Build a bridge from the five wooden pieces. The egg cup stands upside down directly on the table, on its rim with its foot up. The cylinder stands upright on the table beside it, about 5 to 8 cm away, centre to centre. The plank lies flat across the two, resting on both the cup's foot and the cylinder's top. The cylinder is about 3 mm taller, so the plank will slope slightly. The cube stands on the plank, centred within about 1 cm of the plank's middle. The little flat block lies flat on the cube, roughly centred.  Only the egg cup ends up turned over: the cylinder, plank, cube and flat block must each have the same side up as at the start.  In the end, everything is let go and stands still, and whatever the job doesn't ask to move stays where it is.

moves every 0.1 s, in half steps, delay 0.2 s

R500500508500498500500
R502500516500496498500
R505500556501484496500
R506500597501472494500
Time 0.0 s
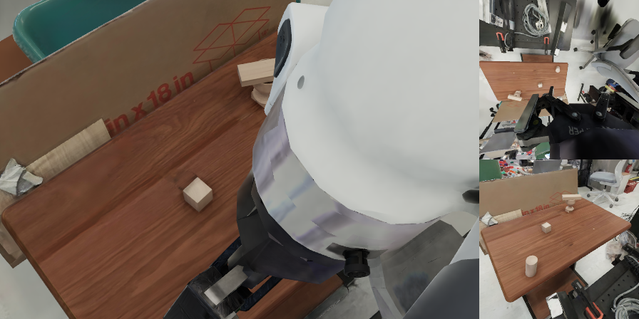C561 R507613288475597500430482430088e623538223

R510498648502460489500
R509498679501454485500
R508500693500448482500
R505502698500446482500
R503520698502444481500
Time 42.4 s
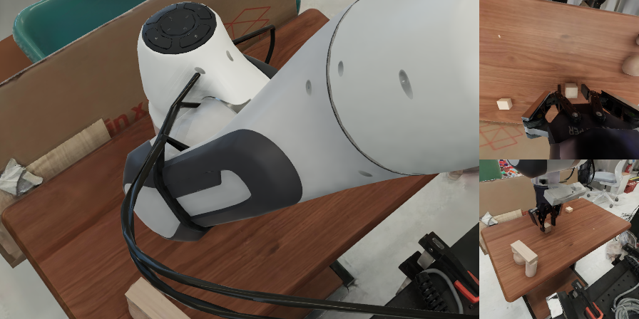C561 R493702348501600499433500426048e556561284

R490514509502500501460
R491500506502500500466
R495490503500500500471
R496450499500500500471
R497412495500500500471
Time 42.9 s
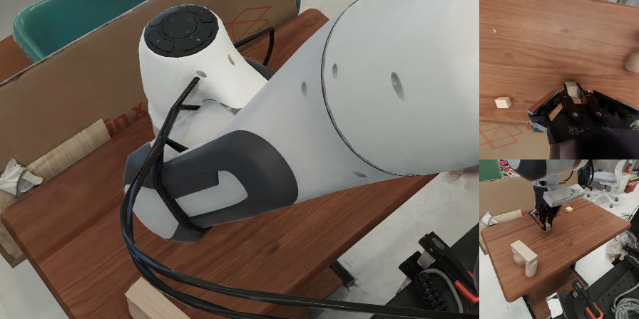C561 R492703349499600500433500426029e556560283

R496370466
R498342437497498495490
R496358388496498493490
R498388351496498491490
R502432325497498488490
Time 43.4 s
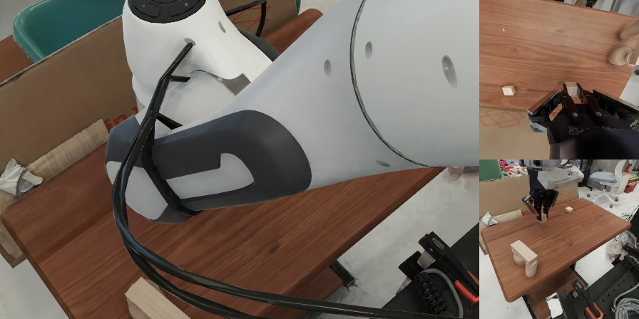C561 R486685346497600500434498425029e560554278

R507466318497496488490
R510484331499498488490
R514488349501498487490
R518492391502500489490
R521494425504502491490
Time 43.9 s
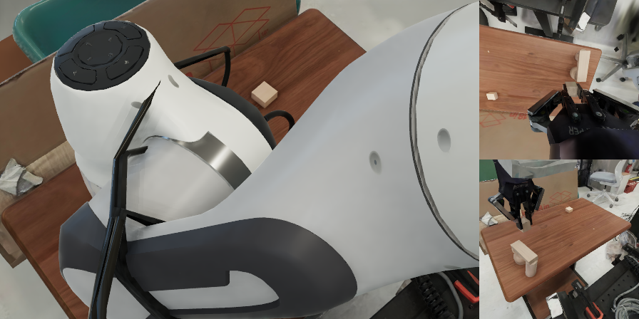C561 R480679311500600496437497422029e565546267

R526504463504502493490
R528512487505502495490
R524508498505504497490
R519504502505504497490
R517500504505504497490
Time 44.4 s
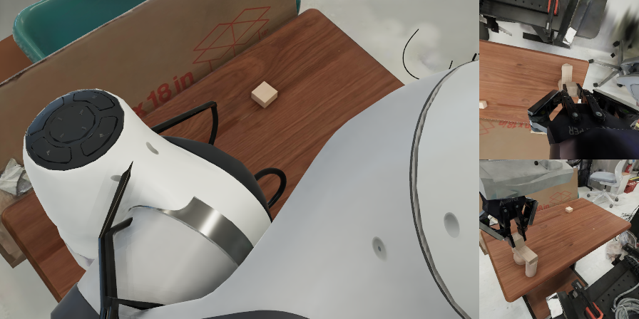C561 R481681304502600495438497422029e565545264

R515496505505502497490
R515496505505502497490
R515496505505502497490
R513496503505502497490
R511494502
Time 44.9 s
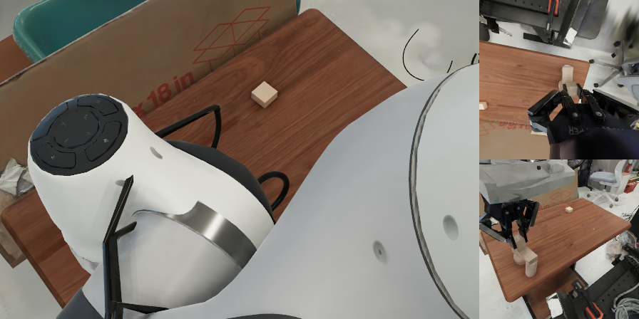C561 R482681304503600496437498422029e565545264

R508494500
R504492499
R501494498
R500496498
hold
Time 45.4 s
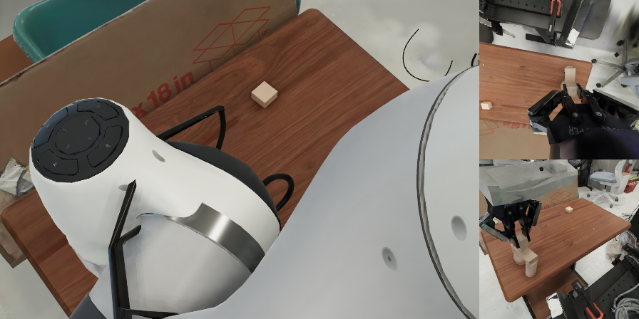C561 R483681305504600497437500423029e566544264

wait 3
R500504500
R500508498
R500516498
R499524496
R497526497
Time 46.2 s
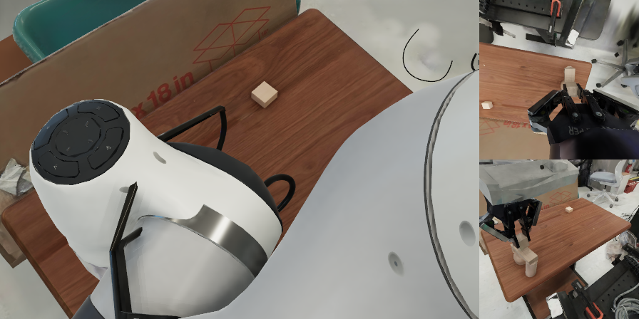C561 R484681304504600497437501422029e566544263

R495526497500502502490
R494520499
R492516502
R492512502
R492510502
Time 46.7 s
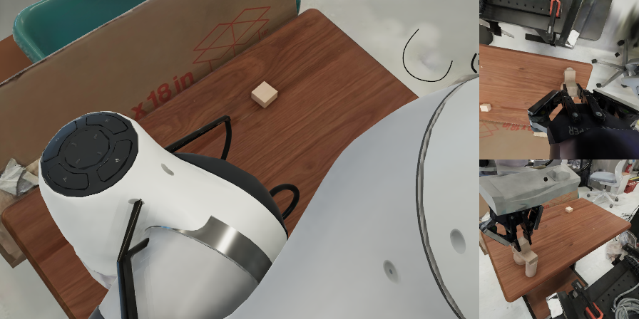C561 R484683303503600498437500423029e565544263

R492510502
R492510502
R494508501
R494504501
R494502501500500500526
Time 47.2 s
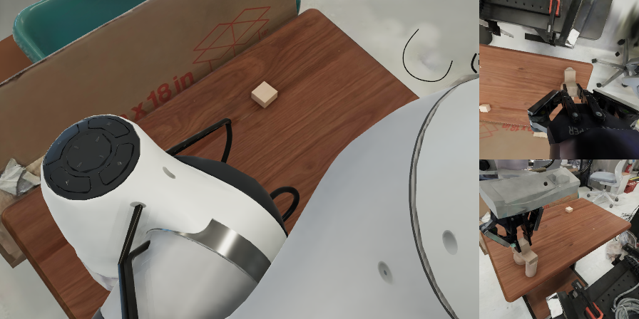C561 R484684304503600498436500423029e565545263

R494502501500500500526
R496476501500500500526
R498452500498500500520
R505436511498500499511
R518428523
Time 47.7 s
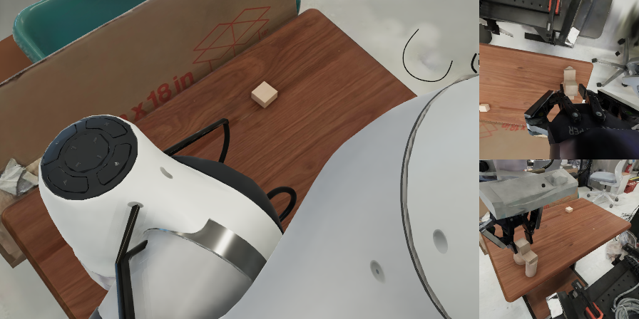C561 R482684304502600498436500423052e565545264

R539440561498502499500
R555458596
R572474631
R578484648498500499500
R575488655
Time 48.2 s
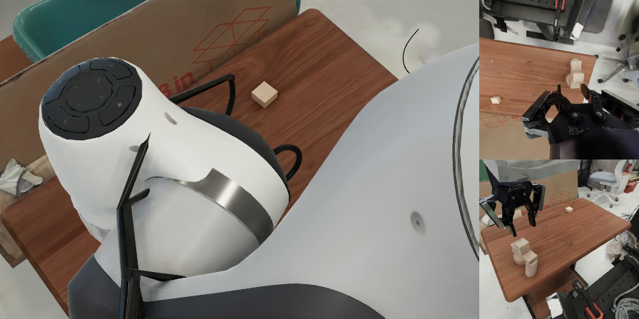C561 R486676317501600500434501425055e568544266

R569494654
R562498652494500499500
R556500651494500499500
R555500654494500501500
R553500654494500501500
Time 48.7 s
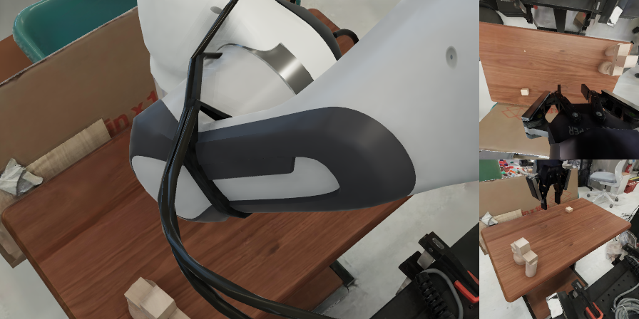C561 R500675349502600502432502426055e569547275

R553510656492500502500
R553518656492498502500
R546556643492498502500
R539590631492498502500
R521616592492498502500
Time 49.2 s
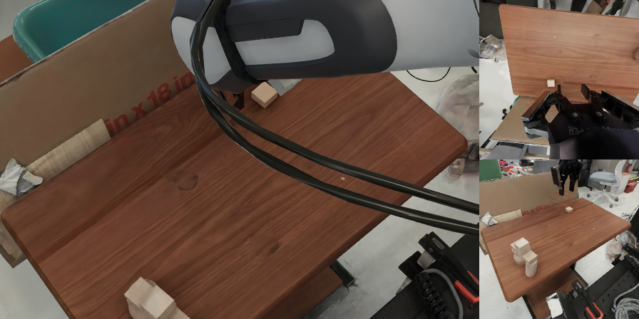C561 R512677379501600503431503428055e567556287

R506628560495498503500
R491598533495496505500
R484564518497496507500
R482524512497496507500
R486498509497496507500
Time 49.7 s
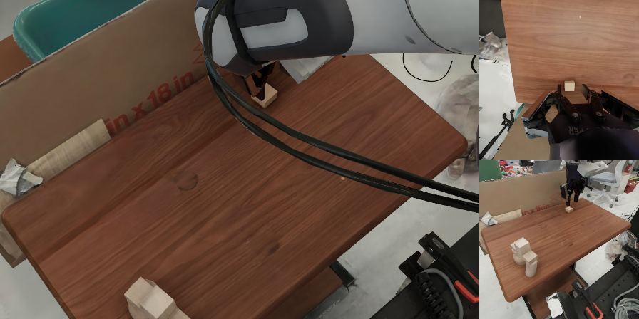C561 R517699390504600501430503428055e563569299

R489488507497498507500
R493488504497498507500
R496490501496498507500
R496492499496498507500
R498492499495498505500
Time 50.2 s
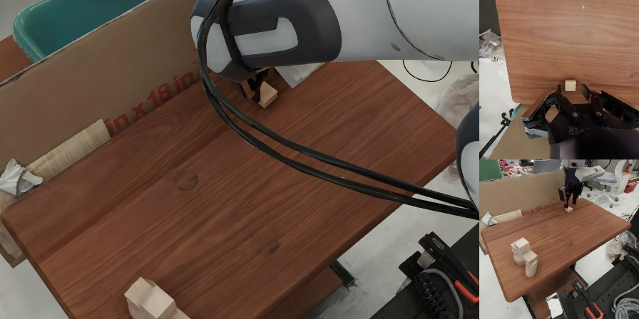C561 R516699392503600501431503428055e562571300

R500494498
R501494496
R501496494
R501496494
R501496494
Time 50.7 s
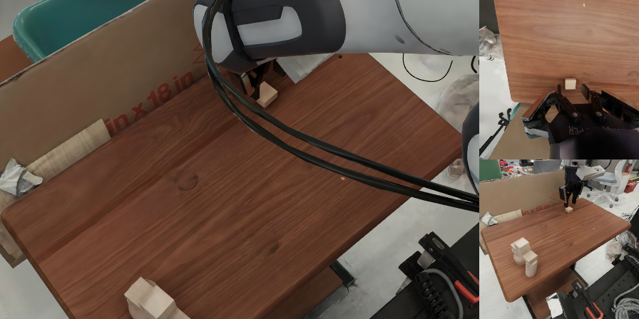C561 R515698392500600500431500428055e563571301

R501498496
R501498498
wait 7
R502512500
R500526500502500500500
R500538502
R499550504502502501500
R496544507
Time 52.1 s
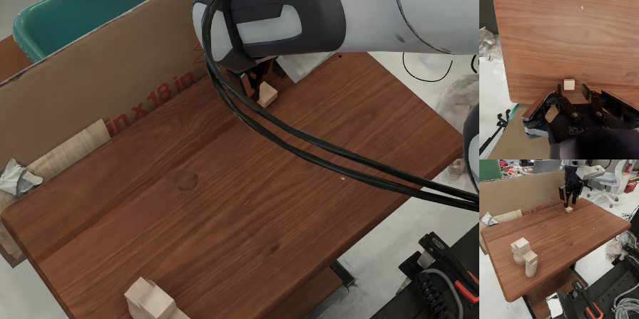C561 R516699391501600499431499427055e563572301

R494534512505502503500
R493524514507500503500
R491518514507500503500
R491516514507500503460
R493516512505500503460
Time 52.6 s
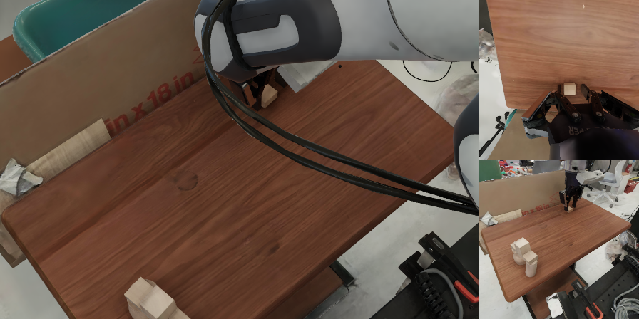C561 R516703390501600498431499428055e562573302

R494516510504500501460
R496512507502500501460
R497496505502500501466
R499484504500500500472
R498440499500500500472
